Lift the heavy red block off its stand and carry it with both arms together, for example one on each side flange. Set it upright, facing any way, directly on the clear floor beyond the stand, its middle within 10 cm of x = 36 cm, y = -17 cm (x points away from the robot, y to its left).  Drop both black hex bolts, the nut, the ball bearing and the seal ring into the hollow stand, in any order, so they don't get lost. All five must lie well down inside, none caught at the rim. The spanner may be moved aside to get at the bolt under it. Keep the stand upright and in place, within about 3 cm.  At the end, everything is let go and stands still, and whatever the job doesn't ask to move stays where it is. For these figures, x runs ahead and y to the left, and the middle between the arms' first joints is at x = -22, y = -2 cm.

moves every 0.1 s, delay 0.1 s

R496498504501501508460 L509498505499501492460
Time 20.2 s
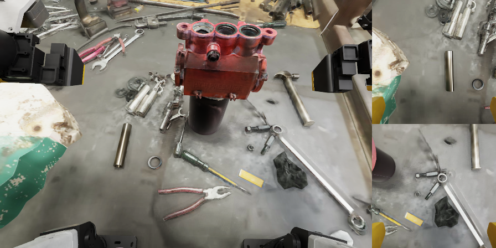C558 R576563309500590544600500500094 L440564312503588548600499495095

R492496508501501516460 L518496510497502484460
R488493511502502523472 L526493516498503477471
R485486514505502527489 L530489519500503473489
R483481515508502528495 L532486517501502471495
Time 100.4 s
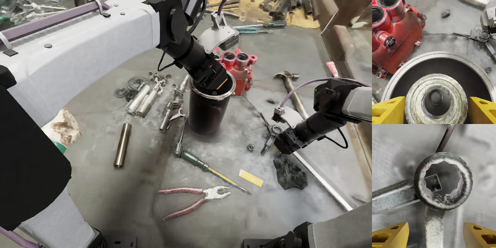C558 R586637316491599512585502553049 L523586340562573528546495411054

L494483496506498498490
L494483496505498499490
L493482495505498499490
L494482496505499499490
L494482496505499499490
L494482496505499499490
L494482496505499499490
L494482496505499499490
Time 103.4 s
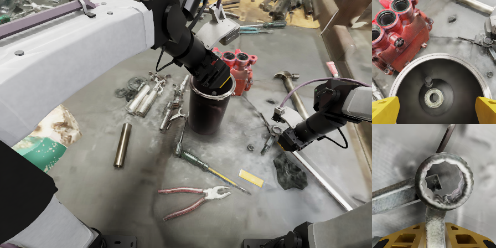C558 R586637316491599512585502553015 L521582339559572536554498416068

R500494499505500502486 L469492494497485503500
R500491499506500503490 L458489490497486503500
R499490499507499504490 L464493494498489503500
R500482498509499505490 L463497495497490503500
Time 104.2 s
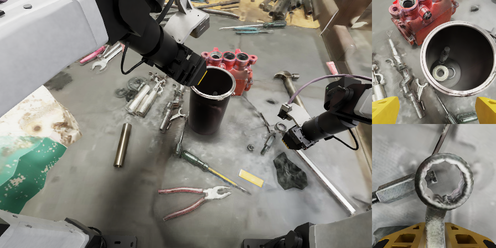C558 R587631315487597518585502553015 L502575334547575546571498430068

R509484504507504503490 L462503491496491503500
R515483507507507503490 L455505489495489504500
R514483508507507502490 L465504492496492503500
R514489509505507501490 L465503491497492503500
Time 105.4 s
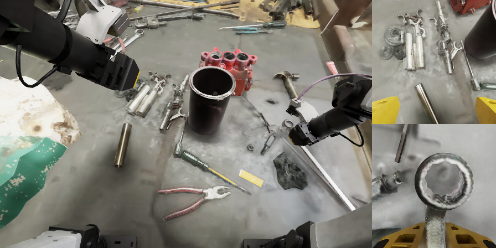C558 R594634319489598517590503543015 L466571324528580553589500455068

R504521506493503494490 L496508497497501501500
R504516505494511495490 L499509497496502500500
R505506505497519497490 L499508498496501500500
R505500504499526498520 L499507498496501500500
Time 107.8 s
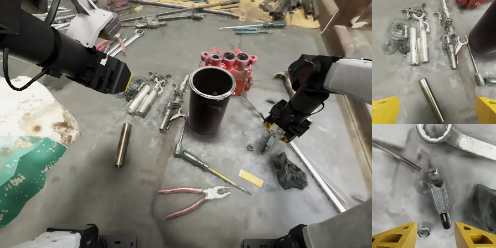C558 R572624317500600502558501419033 L463572323527581552589500454068

R475490486500532496500
R486492489501525496500
R490493489501523496500
R491493490501522496500
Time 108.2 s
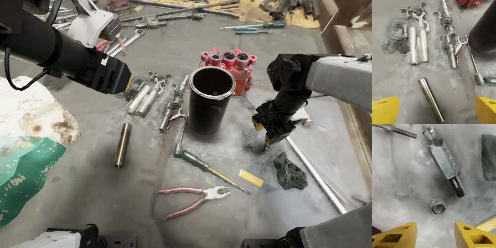C558 R562622314501600499536499407033 L463572323527581552589500454068

R488492491501520496500
R495493494502515496500
R501498497503511496500
R505501498504507496500
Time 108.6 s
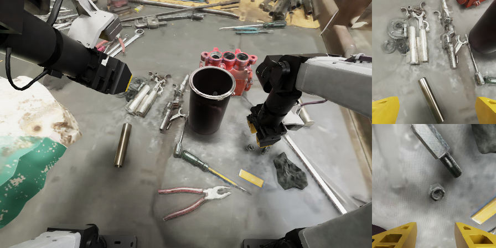C558 R557622312501600496520496402033 L463573323527582551589499454068

R505504496503504496500
R506507495502503496500
R506507495502502496500
R506508495502502496500
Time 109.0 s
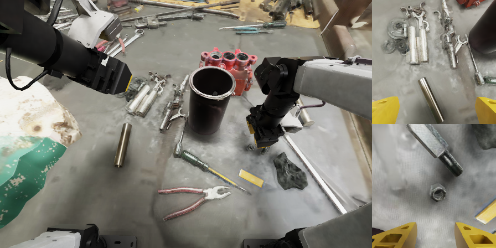C558 R557624312501600498515497401033 L463573323527582551589499454068

R506508495501501496500
R506506494501501496500
R507504495501501496500
R507504495500500496500
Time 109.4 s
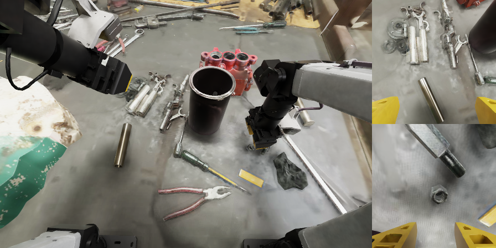C558 R556625312501600498514498401033 L463573323527582551589499454068

R507503495500500496500
R507503495500500496500
R507502496501500496500
R507502495501500496500
R507503495500500496500
R507503495500500496500
R507502495501500496500
R507502495501500496500
R507503495500500496500
R507502495500500496500
R508512495501503495500
R509522494501507495500
R511529491500509494500
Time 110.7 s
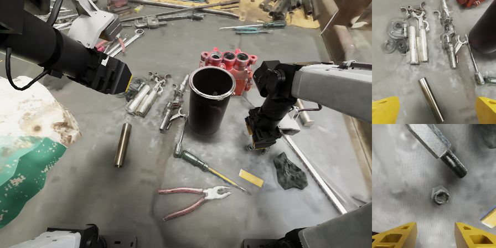C558 R556627313501600500513500401033 L463573323527582551589499454068

R512529489498509494500
R512523489497507494500
R511519491498505494500
R510517493499503494500
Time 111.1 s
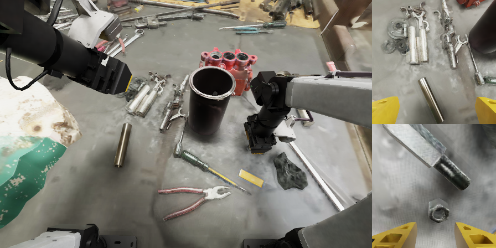C558 R557634312502600500506500400033 L463573323527582551589499454068

R510514492499502494500
R510514491498501494500
R509514492498500495500
R509514492498500495500
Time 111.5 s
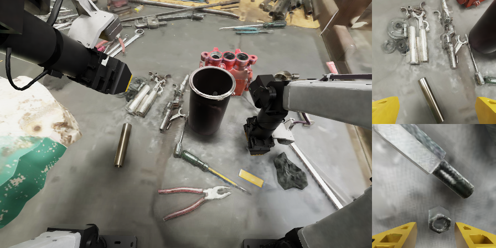C558 R557636312503600500504500400033 L463573323527582551589499454068

R508511491498500495500
R508508492499500495500
R506506494499500497500
R503505496498500498500
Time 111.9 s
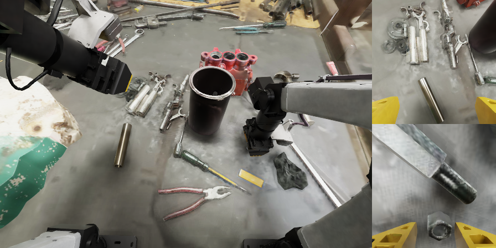C558 R557638312504600500504500400033 L463573323527582551589499454068

R501504497498500499500
R501503497
R502501499
R503500500
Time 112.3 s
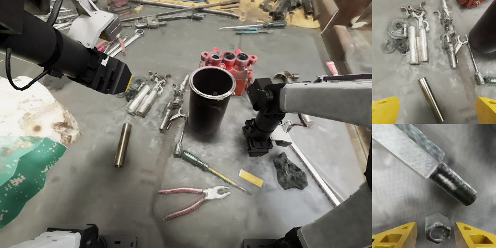C558 R557639312503600499504498400033 L463573323527582551589499454068

R503500500
R503500500
R503500500
R503500500
R503500500
R503500500
R503500500
R503500500
R503500500
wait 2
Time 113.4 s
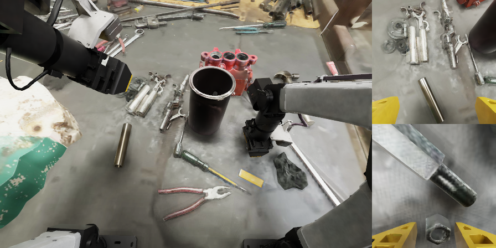C558 R558639312504600499504498400033 L463573323527582551589499454068

hold
hold
R500500499500500500466
R500500499500500500466
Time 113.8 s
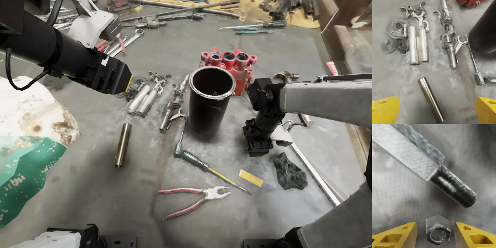C558 R558639312504600499504498400027 L463573323527582551589499454068

R500500499500500500480
R500501499500500500480
R500501499500500500480
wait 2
R500485498
R499469499
R498455504503497500490
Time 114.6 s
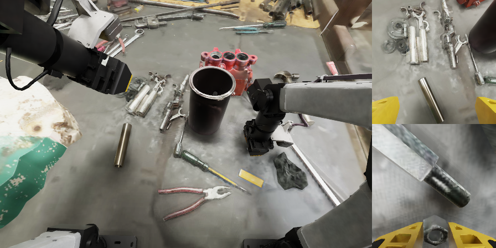C558 R558638310505600495504494400021 L463573323527582551589499454068

R495446515509493500490
R493446516510485500490
R492451514509478499490
R491453513508474498490
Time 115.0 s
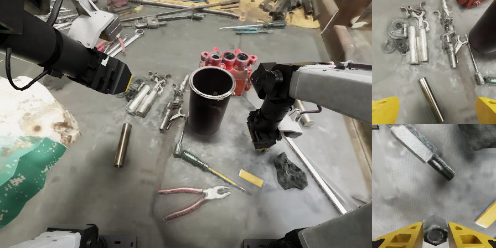C558 R557624311506600497511496401021 L463573323527582551589499454068

R491453512509472498490
R491452512509471498490
R492451511509470498490
R492451511509469497490
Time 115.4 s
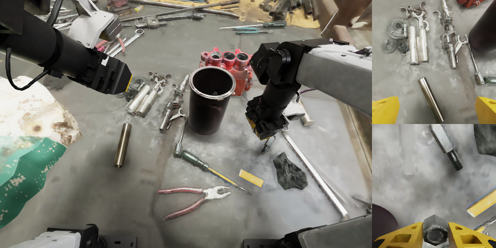C558 R554612313508600503536500407021 L463573323527582551589499454068

R492451510509469497490
R492451509509469497490
R492450509509469498490
R492450509509469498490
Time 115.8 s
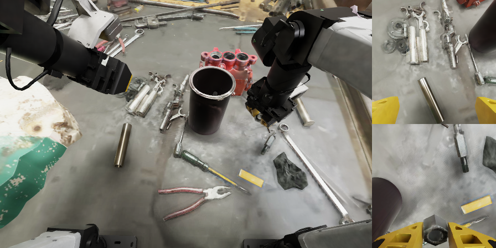C558 R552598316508599510564502423021 L463573323527582551589499454068

R491450508509469498490
R490451507509469497490
R490452507508469497490
R487458509508469497490
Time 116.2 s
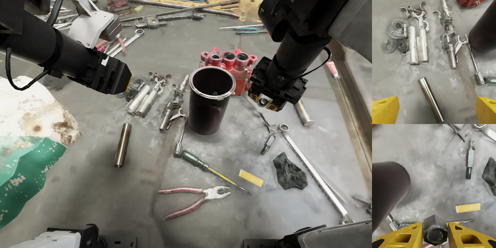C558 R550586318507598517581505441021 L463573323527582551589499454068

R485466511507469497490
R479480514505469496490
R475490517503469496490
R470499519503469496490
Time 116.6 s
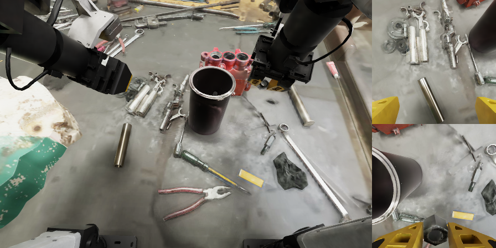C558 R546576322504596526594505467021 L463573323527582551589499454068

R468503521504469497490
R465504523505469498490
R464503523505470498490
R473500516503478500490
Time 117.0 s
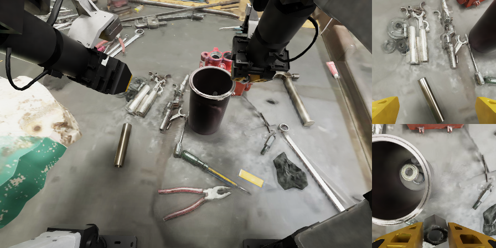C558 R537578329501596529600501495021 L463573323527582551589499454068

R475500514503480500490
R476499515504481501490
R474499515504482501490
R479499510502485501490
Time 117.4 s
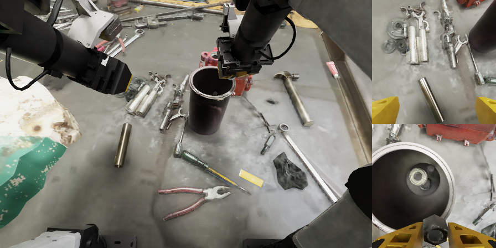C558 R531579334498595531599498514021 L463573323527582551589499454068

R482499509502490502490
R483497509502493503490
R483497509502495504490
R483498509501496503490
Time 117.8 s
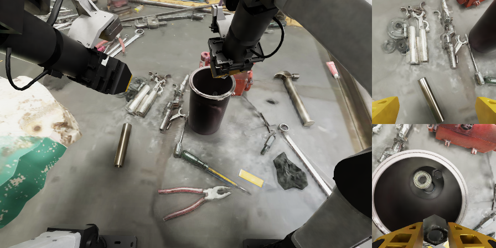C558 R527581337496595532598497522021 L463573323527582551589499454068

R484498508501497503490
R484498507501497503490
R485499505501498503490
R488498504501498503490
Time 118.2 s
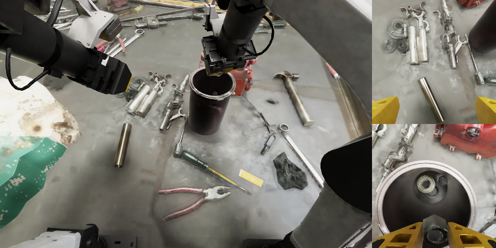C558 R524581339496595532597497523021 L463573323527582551589499454068

R491498503500499503490
R493496503501499503490
R493496502501499503490
R493497502500499503490
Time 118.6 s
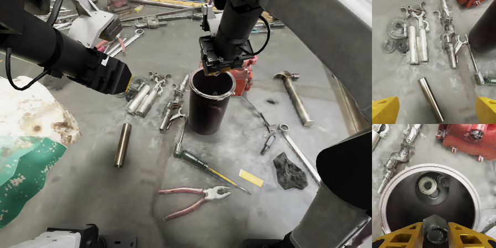C558 R523581339495595532597497524020 L463573323527582551589499454068

R493497502500499503490
R494497501500499503490
R494498500500499503490
R494498500500499503490
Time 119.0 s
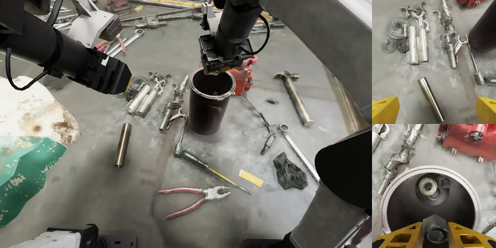C558 R523581340495594532597497524020 L463573323527582551589499454068

R494498500500499503490
R494498500500499503490
R494498500500499503490
R495498500
R496498500
R497498500
R497498501
R497498501
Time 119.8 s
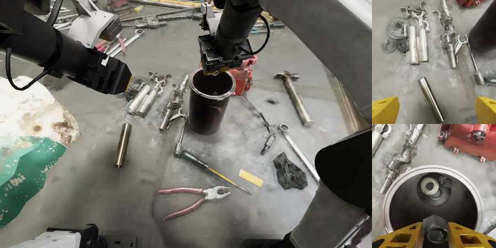C558 R522581340494595532597498524020 L463573323527582551589499454068

R498498501
R498498501
R498498501
R498498501
R498498501
R498498501
R498498501
R498498501
R499498501
R499498501
R499498501
R499499501
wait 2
R500499500498505501516
R500499500496511501516
R500501500494515501513
R500504500493517501500
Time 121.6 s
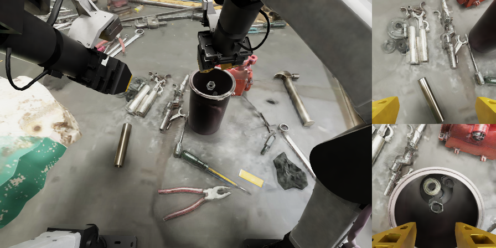C558 R521579340494595530598501517035 L463573323527582551589499454068

R515503494493518502500
R529500488494518502500
R532497486496514501500
R542493481496514501500
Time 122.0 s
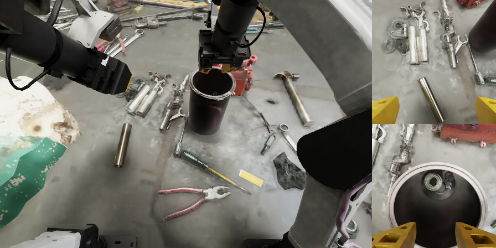C558 R523581339496597525600503504035 L463573323527582551589499454068

R546487478497513501500
R549486475497513502500
R549491475497513501500
R548497474495513501500
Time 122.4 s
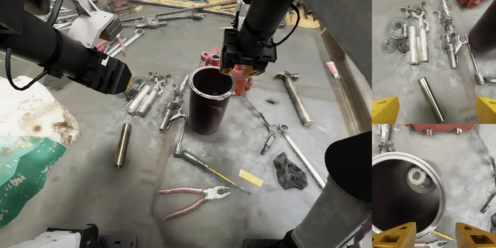C558 R536579334498597523599504490035 L463573323527582551589499454068

R542500475495512501500
R540508476494513501500
R539515476493513501500
R533515479494512501500
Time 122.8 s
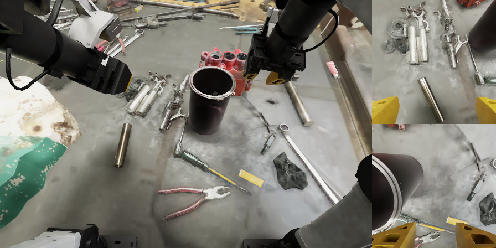C558 R549580328500598518597504477035 L463573323527582551589499454068

R529521483494511501500
R526526483494511501500
R526530483494512501500
R526532482494513501500
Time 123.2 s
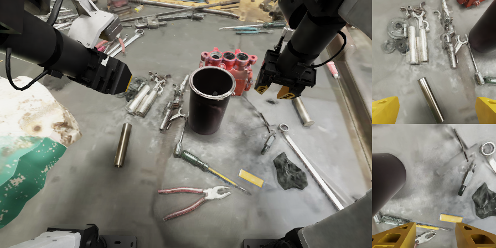C558 R557589325501599511594503465035 L463573323527582551589499454068

R525532482495513501500
R524533482495513501500
R524534482495513501500
R524534482495513501500
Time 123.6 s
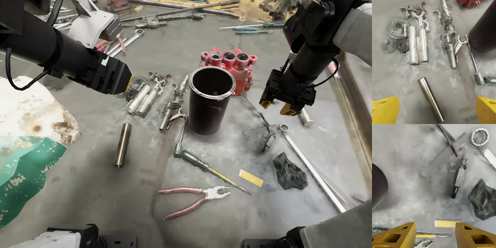C558 R564601322501600505589501454035 L463573323527582551589499454068

R524534481495513501500
R521534483495511501500
R517532484495509501500
R513529485495507501500
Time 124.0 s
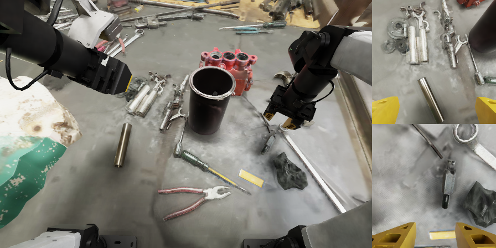C558 R571613319500600502582501443035 L463573323527582551589499454068

R510525486495506501500
R507524487495504501500
R506523488495503501500
R505522487495502501500
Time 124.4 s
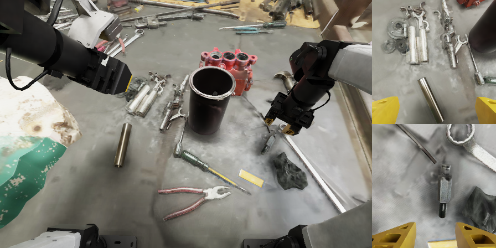C558 R572618319500600502580501440035 L463573323527582551589499454068

R505520487495502501500
R504519488495502500500
R504518488495502500500
R504519488495502500500
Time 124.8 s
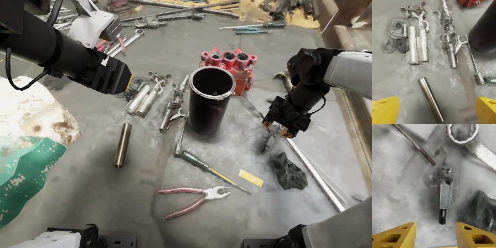C558 R573622319500600502580501440035 L463573323527582551589499454068

R504518488495502500500
R504515487495502500500
R504512487495502500500
R504509488496501500500
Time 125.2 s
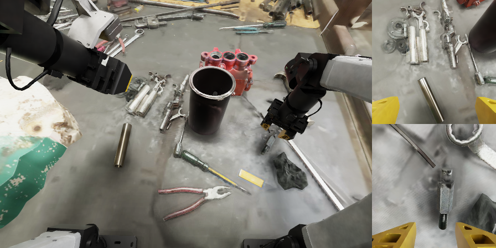C558 R573624318500600501580501440035 L463573323527582551589499454068

R504509489496501500500
R504509488496501501500
R504509488496501501500
R504509488496501500500
R504509489496501500500
R505508489496501500500
R504508489496501500500
R504508489496501500500
R504508489496501500500
R504508489496501500500
R505520486495502500500
R507530486495503500500
R506534486495503500500
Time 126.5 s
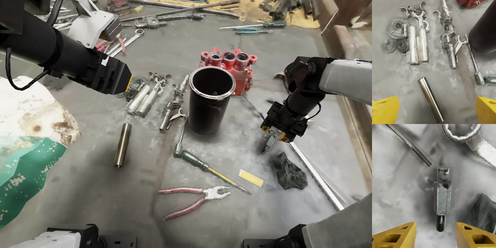C558 R573629317499600499579500439035 L463573323527582551589499454068

R505531486495502500500
R504520489496502500500
R504515492497502500500
R503514495
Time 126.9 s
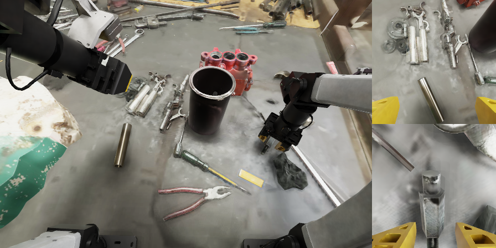C558 R574636314499600496578499438035 L463573323527582551589499454068

R502515495
R502515493497501500500
R502510494497501500500
R502506494
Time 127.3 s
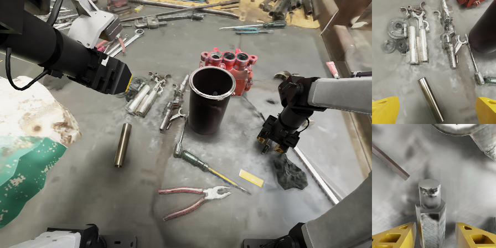C558 R574640314499600496578499437035 L463573323527582551589499454068

R502505495
R500501500500500500500
R497497506502500500500
R497497506
R498497505
R499497505
R499498505
R499497505
R499497505
R499498505
R499497505
R499497505
R499498505
R500498505
R499497505
R499498505
R499498505501500499465
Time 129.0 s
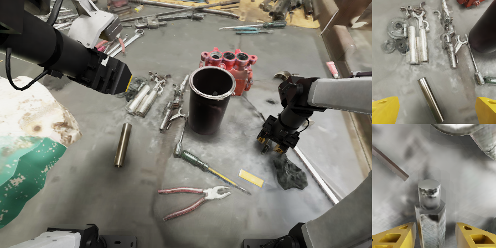C558 R574640314499600496578499437035 L463573323527582551589499454068

R499498505501500499465
R500497504501500499479
R500497504501500499479
R500497504501500499479
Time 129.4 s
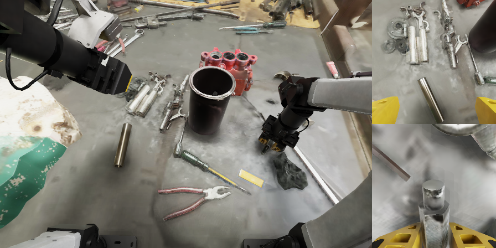C558 R574640315498600497577499437021 L463573323527582551589499454068

R500497504
R500497504
R500484504
R500471504
R498456507504498499490
R496445510508497498490
R491432515516493496490
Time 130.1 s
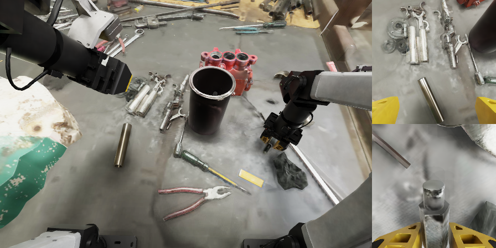C558 R573634314498600492578497437021 L463573323527582551589499454068

R487427517521489494490
R484424515523486493490
R484425513523485492490
R484425512523484492490
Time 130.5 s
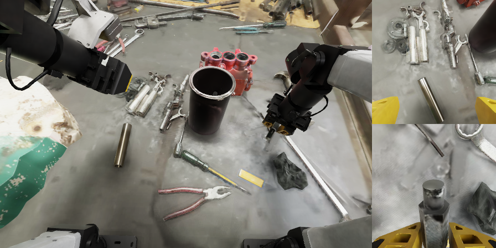C558 R568613318501599510583504445021 L463573323527582551589499454068

R485425511522484492490
R485424510522484491490
R484424510523485491490
R480430511523485491490
